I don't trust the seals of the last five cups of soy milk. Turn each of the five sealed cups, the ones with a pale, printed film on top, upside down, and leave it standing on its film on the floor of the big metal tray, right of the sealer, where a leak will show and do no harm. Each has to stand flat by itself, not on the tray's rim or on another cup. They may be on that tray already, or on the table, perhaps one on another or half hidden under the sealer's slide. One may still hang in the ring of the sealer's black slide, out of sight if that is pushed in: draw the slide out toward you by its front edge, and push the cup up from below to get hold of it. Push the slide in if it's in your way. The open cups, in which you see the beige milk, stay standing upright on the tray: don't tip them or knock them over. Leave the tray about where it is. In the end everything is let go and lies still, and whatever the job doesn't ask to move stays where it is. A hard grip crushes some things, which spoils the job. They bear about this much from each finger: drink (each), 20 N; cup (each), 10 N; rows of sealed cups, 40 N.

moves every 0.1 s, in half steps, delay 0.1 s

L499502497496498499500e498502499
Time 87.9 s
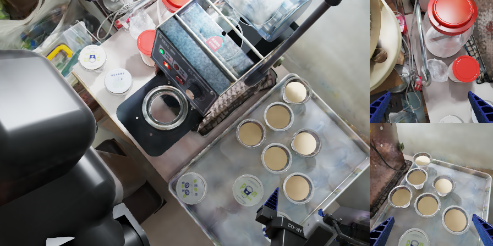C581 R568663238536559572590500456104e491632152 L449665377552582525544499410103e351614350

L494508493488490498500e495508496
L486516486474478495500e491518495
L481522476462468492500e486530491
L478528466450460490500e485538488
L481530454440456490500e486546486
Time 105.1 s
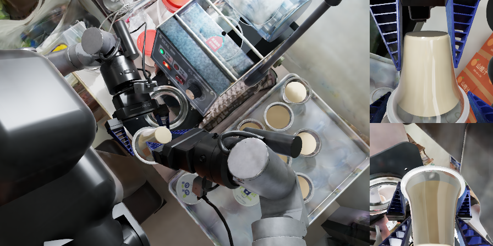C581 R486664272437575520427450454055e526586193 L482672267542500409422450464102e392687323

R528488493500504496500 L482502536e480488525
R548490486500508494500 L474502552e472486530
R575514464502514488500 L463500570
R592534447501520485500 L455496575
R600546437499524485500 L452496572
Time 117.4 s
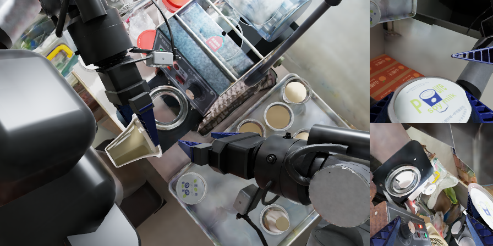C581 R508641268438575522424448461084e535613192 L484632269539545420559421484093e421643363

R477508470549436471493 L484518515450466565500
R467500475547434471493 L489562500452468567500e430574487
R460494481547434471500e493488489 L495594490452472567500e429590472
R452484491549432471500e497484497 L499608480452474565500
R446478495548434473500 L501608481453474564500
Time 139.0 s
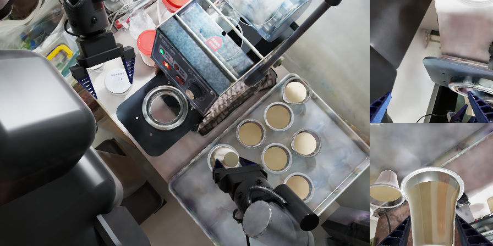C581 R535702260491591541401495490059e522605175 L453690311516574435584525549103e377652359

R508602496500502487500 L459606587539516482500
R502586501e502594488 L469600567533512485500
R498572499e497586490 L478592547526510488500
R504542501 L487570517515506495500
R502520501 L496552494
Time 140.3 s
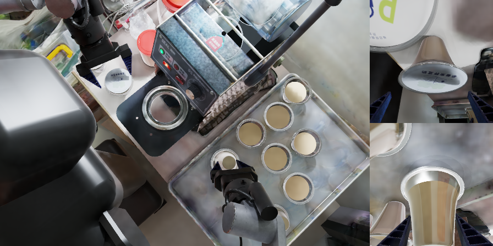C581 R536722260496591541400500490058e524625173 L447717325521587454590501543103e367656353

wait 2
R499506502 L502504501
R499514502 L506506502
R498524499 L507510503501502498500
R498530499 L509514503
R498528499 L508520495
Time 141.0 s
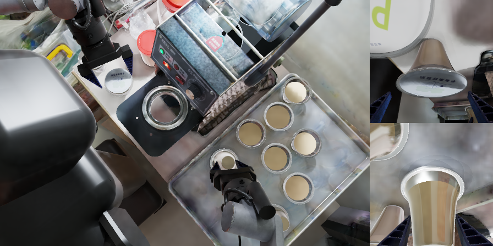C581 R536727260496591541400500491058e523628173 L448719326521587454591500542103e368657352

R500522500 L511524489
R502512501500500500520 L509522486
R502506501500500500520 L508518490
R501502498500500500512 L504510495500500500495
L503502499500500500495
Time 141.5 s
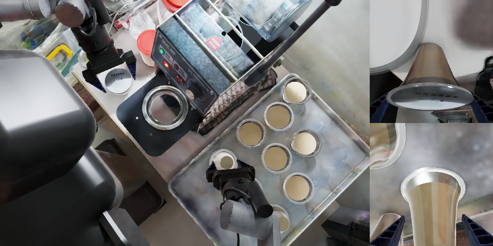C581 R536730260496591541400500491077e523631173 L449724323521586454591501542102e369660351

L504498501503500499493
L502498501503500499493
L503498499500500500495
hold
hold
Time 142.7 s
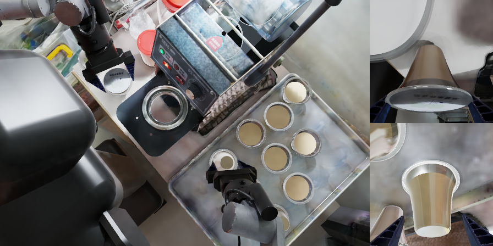C581 R536720259494591541400497492077e523623173 L449719323521586453590502543095e368658351

R488422487504516542500 L468418465463480518500
R492426476504526557500 L452416450447470527500
R491428473505532568500 L445414441436462534500
R488436470505534572500 L460418436437464532500
R487440472507534573500e492538488 L479420435440466525500
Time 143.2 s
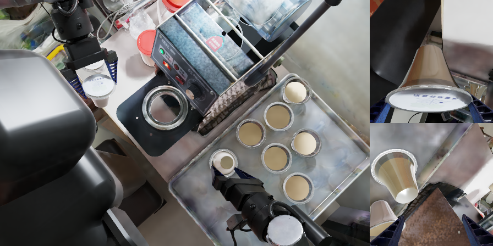C581 R530701254457575551418445512077e522616171 L439696308520559422571547553095e362655350

R482446468509536574500e487540482 L523420427449474511500
R481448470510540572500 L556424425454480502500
R478454466508540571500 L579420420460486494500
R475456465509538574500 L585422421460486492500
R473454464509536574500e459538468 L588418419461486490500
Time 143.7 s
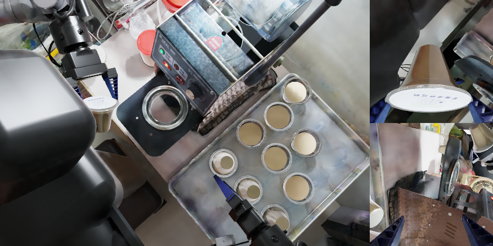C581 R523686246441532574477405523077e516624166 L453675289535523409559569541095e363663343

R472454462509536574500e448534462 L588420419461486490500
R473446464513536573500 L588422419463488491500
R470446461513534573500 L588422419462488492500
R471448464512532571500 L596442427471484498500
R475446465514532567500 L602464431479482505500
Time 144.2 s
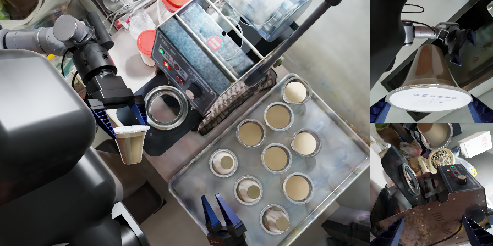C581 R516674237461489591549413510077e501631157 L478657270549492413558577526095e378678335

R479458475512524547500e393528471 L612492439491482514500
R487472482508516531500 L619512444497482520500
R496484492503506514500 L606520456501484520500
R499494497 L585516461503488516500
Re470528501 L551508476502492507500
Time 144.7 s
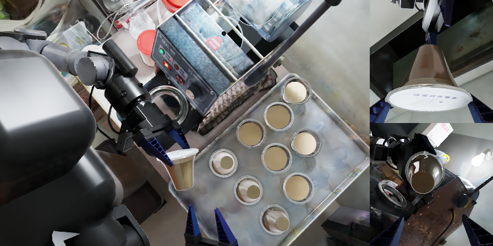C581 R513668233477476594570429499077e483636151 L506660258563499422540586531095e398683334

Re463536503 L524500488499498502500e522510481
R504494501 L510502497
L506500502
L503500503
hold
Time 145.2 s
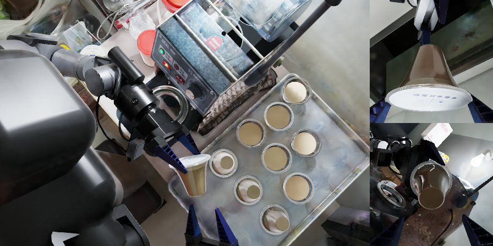C581 R513668233477475594570429498077e480639152 L508660256563500423539587531095e403684332

hold
hold
hold
hold
hold
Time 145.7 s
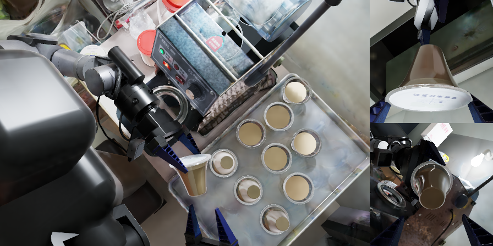C581 R513668233477475594570429498077e479640152 L509660256564500423539587532095e403684332

R496496511
R492494522
R485488541e469516503
R480484554e460524504
R482478555501502498495
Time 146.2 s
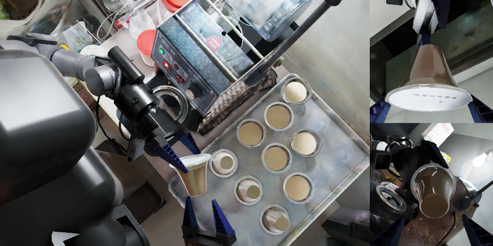C581 R510665241477476594570429499077e475642152 L509660256564500423539587532095e403684331

R483482551501500498495
R487488536500500500493e478522507
R491492524500500500493e475530510
R500494513501502498493
R500498504500500500493
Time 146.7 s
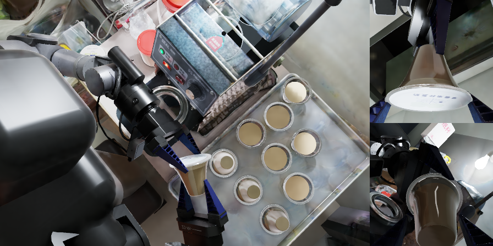C581 R507662250477476594570428498066e470646153 L509660256564500423539587532095e403684331

R502502501500500500493
R503502499500500500493
R501502498500500500494
hold
hold
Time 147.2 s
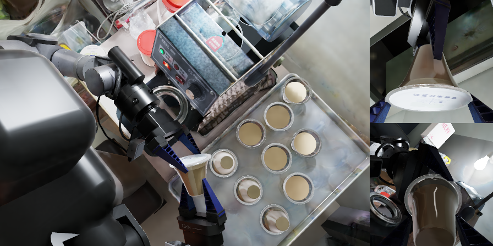C581 R507662250477475594570428498057e470647154 L509660256564500423539587531095e403684331

hold
hold
R500500500500500500495
R500500500500500500495
L500500500500500500514
R500500500500500500507e484520509 L500500500500500500509
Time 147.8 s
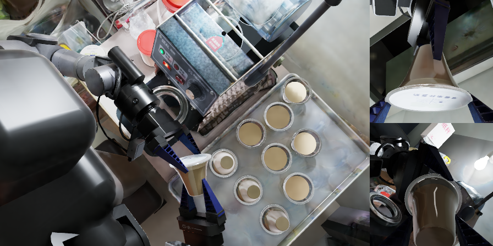C581 R508663250477476594570428498055e470647154 L509660256564500423539587531097e403684332

R502500494e481522510 L495500507500500500506
R506496489 L491500512
R512514473493494491500 L477500532504500500500
R520526456485488482500 L464500551
R538542448472476462500 L440516565515504499500
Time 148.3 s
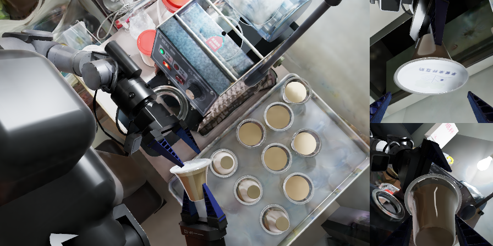C581 R509666244471482594565424505055e474646154 L505659263564500423539586532102e396681336

R545552446460468447500 L420530571524508498500
R556554446455464438500 L404540575531510497500
R554558446453462438500 L395548576534510495500
R558558447451460437500 L392552577536512496500e395444512
R556556446451460437500e564422511 L395554576535512498500
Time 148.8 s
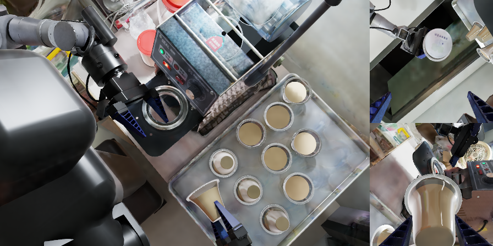C581 R522681230447542574508416553055e495634154 L480670282557519420546573550102e375669345

R556554446453460436500e545422510 L401556583537514499500
R553558445451460437500 L402560585538516501500
R554556446451462437500 L408564592540516502500
R556554448453460436500 L410566592540518502500
R553556449455462438500 L413566596542518503500
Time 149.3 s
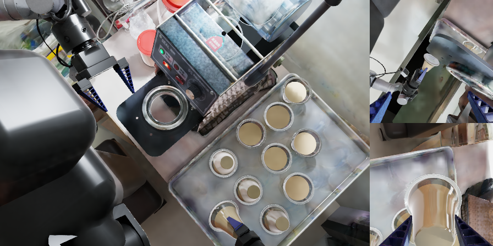C581 R537697215469591526444460573055e504619157 L455685303545547424557551565102e358654346

R549556454458464442500 L415564596542518503500
R533564468470474459500 L416562599542518501500
R520574482480482473500 L419560604543518499500
R507580488490492488500 L422558607546516498500
R496578499 L425554611546516496500
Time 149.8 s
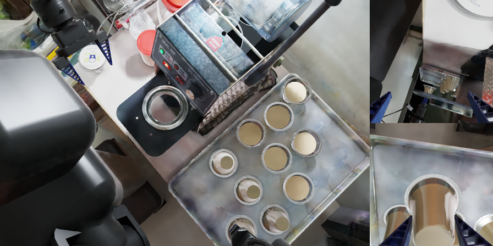C581 R544715207499600498422500562055e506615158 L435701329535574442569522569102e350644345

R503554497 L431554598542516496500
R505530498 L440556587539514498500
R508512501 L465554549525508496500
R506504502 L487550519513504499500
R507498503 L498534499
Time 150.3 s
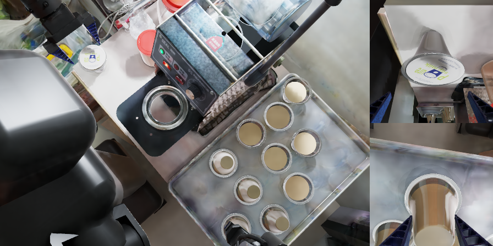C581 R544723206498600498422500562055e510614161 L423715347532587462576500565102e346642341

R507498503 L505518493
R507498503 L505508498
R507498503
R506498502
R504498501
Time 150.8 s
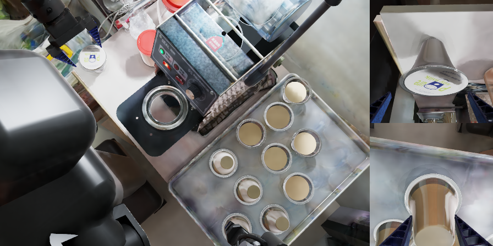C581 R545723207499600498422500563054e510614161 L424717346532587462576500564102e346643341

hold
hold
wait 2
R500506500 L499500502
R499512497 L501500503
R499522497 L505504504
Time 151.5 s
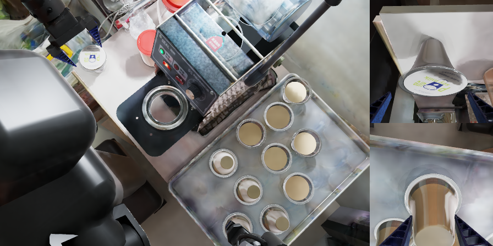C581 R545724207499600498422500563054e511615161 L424717347532587462576500564102e347644341

R499530497 L506506502
R499524497 L508516496
R499516497 L510524491
R503508499500500500524 L511524489498500499495
R503506499500502500524 L509520493498500499495
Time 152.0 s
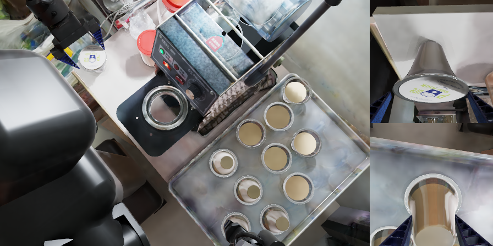C581 R545729206499600498422500563064e513615163 L426722345532587462577500564101e348646341

R501502498500500500514 L505510498500498500493
L503502499500498500493
L502500501500500500495
hold
hold
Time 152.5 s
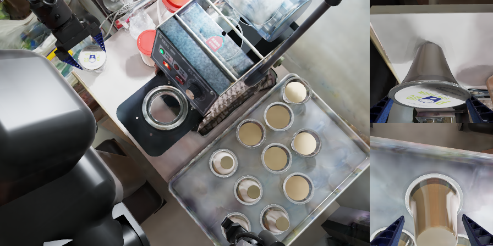C581 R545729206499600498422500563077e513616163 L427723345532587462576500564093e349647341

hold
L500500500500500500495
L500500500500500500495
L500500500500500500495
L500500500500500500507
hold
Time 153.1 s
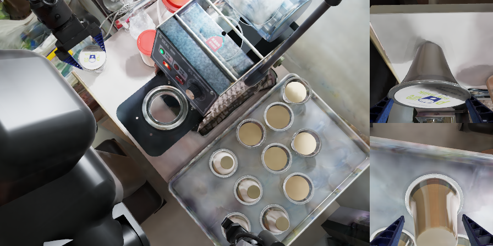C581 R545729206499600498422500563077e512615162 L427723345532587462576500564092e349647341

hold
R500486500 L500496500
R500472500 L500490500
R496444505503496497500 L501470496497500501500
R492424510508492495500 L503450491495498502500
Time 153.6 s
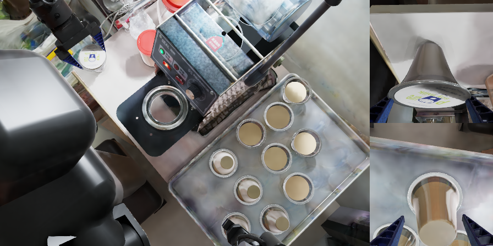C581 R545723206500600499422500562077e506615160 L427721345532586461576501565092e350646343

R478412524524474488500 L517430470483492511500
R469410538535456481500 L528420448470486519500
R456410543545446476500 L547412426456484526500
R453410553554440471500 L555414409444478535500
R450408554556438470500e371558492 L558412406442476536500
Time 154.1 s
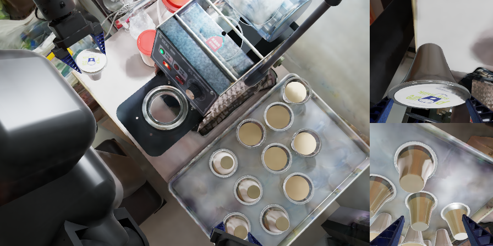C581 R536702215509594533404500526077e481624150 L435700329523575438561539569092e356642351

R447404555559434468500e404566505 L558414408444476537500
R447402555561432467500e440572512 L564418409443478534500
R449402556561432467500e475574514 L570422409441478533500
R450404554559434468500 L584430412439480531500
R451408552555436472500 L592436415440480529500
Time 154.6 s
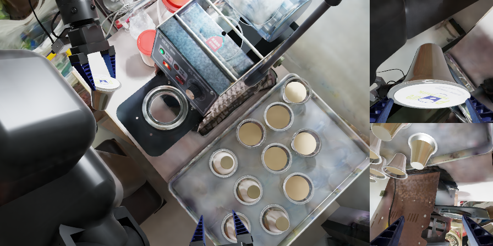C581 R521678230495563578408528472077e467639152 L453679306520540411526586544092e371651357

R450412550555436472500 L597442412440478529500
R448414549555436472500 L597446410439476531500
R450418548552438475500 L594452407439472533500
R452422544548440475500e589518520 L593456404439468533500
R465446532534458483500e568498512 L588458400438468535500
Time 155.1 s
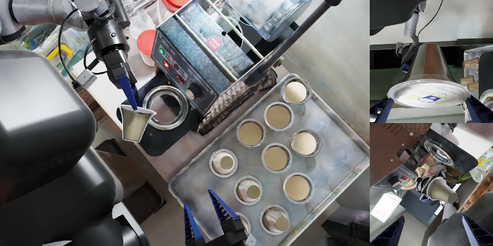C581 R507655242458527587444567452077e481651156 L479667283540497408493600493092e383668350

R478468519519474490500 L588458400438470535500
R488486508508486495500 L570464415447476527500
R495494502503494499500 L553470432457480523500
Re502480490 L531482462476488512500
Re502474488 L510488480490498505500
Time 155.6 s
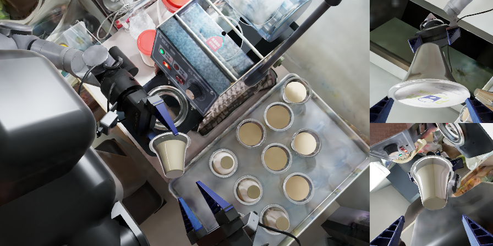C581 R505651244449521583453574452077e489651158 L496660265561474425477584452092e387680337

L503496497
L499496497
L499494497
L499494497
L499494497
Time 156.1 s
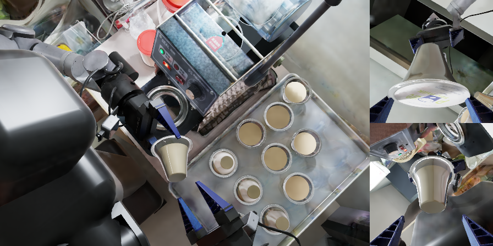C581 R504651244449522583453574452077e489648157 L497659265562474426476583450092e388681336

hold
hold
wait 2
R496502511
R490506522
R475510538
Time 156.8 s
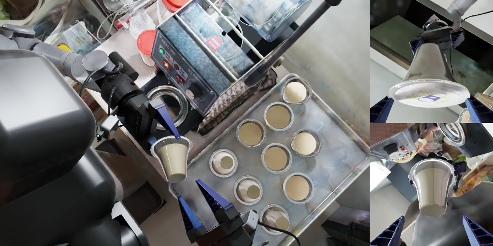C581 R503652247449521583452573452077e489649157 L497659264562474426476583450092e388681336

R468512552
R466512551501498498495
R469510544501498498495e502502501
R478506530500500500493e501498498
R485506518500500500493
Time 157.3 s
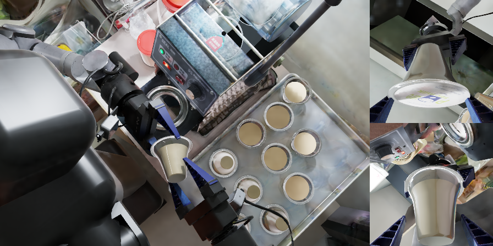C581 R497654258449521583453574452072e489650158 L497659264562474426476583450092e388681336

R493504508500500500493
R495500502500498500493
R498500499500500500493
R500500500500500500493
R500500500500500500493
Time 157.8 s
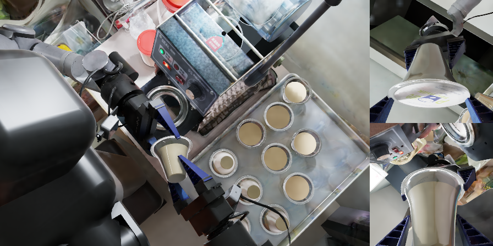C581 R496655258449521583452574452060e489650158 L497659264562474426476583450092e388681336

R500500500500500500495
hold
hold
hold
R500500500500500500495 L499502502500500500514
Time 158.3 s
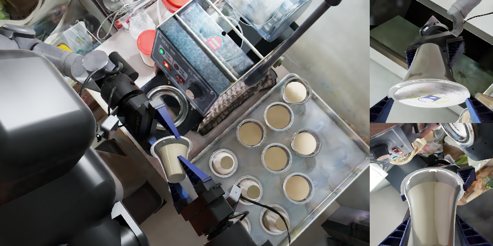C581 R496655258449521583452574452057e489650158 L497659264562474426476583450092e388681336

R500500500500500500507 L499502502500500500512
R500496496 L497504507500498500508
R502492490 L495506513
R512506473490500498500 L484512532
R524524460480500497500 L473518550
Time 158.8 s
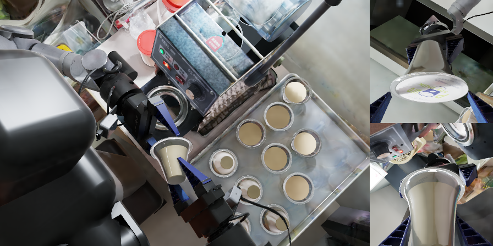C581 R497655256449524583453573450056e490647157 L495659267561473426477583450102e384680336

R541564453460500492500 L462516567
R550596450444502490500 L451508574
R557610449436502489500 L452500565
R558616447434500488500 L456494556
R560618448431500489500 L472494534
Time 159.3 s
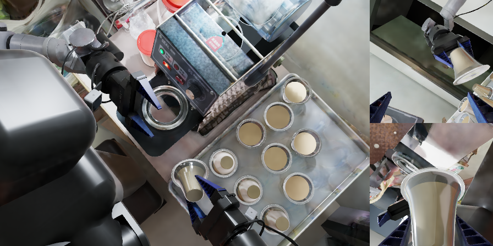C581 R510679243454564561458545421056e500633158 L484660283562473426476583450102e373676337

R560616448430502489500 L487498519
R554612452436500489500 L493498506
R539598463450498492500e583426565 L497502503
R528564472468500494500e550460544
R518568479480502497500
